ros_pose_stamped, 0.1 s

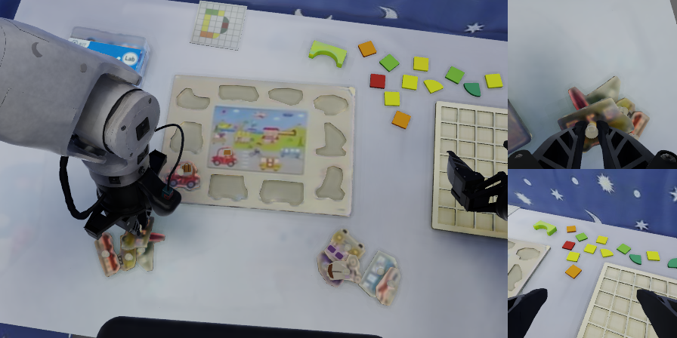R 353 -297 132, 77 24 -59, 27 -96 -3, 82. L 244 181 46, -31 2 -95, -85 44 28, 10. Camera 81 -4 794, 33 2 -94, 7 -100 0
right_pose: {position: {x: 0.3531, y: -0.2965, z: 0.1317}, orientation: {x: -0.884, y: -0.115, z: -0.446, w: 0.076}}
right_gripper: {position: 0.0824}
left_pose: {position: {x: 0.2439, y: 0.1805, z: 0.0465}, orientation: {x: 0.520, y: -0.840, z: -0.090, w: 0.128}}
left_gripper: {position: 0.0099}

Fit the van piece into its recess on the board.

left_pose: {position: {x: 0.2429, y: 0.1805, z: 0.0514}, orientation: {x: 0.520, y: -0.839, z: -0.090, w: 0.130}}
left_gripper: {position: 0.0000}
